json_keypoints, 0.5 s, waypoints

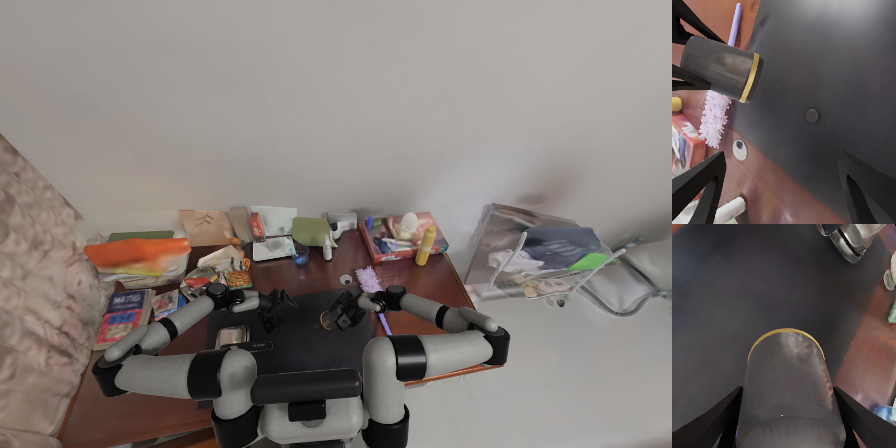R 317 -64 184, -1 66 -75, 64 58 50, 57. L 318 101 225, -4 -67 -74, -40 69 -61, 73. Camera -111 -49 1178, 65 -3 -76, -6 -100 -1
{"right": {"points": [317.7, -143.3, 274.2, 291.8, -86.8, 164.5, 341.5, -41.9, 203.1]}, "left": {"points": [322.9, 182.1, 313.2, 299.4, 132.8, 196.7, 336.8, 69.4, 252.8]}}

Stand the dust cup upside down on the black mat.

{"right": {"points": [314.8, -105.4, 263.2, 303.4, -101.4, 142.4, 326.9, -73.1, 146.8]}, "left": {"points": [312.5, 143.4, 334.6, 310.9, 161.3, 208.6, 330.9, 80.9, 225.3]}}
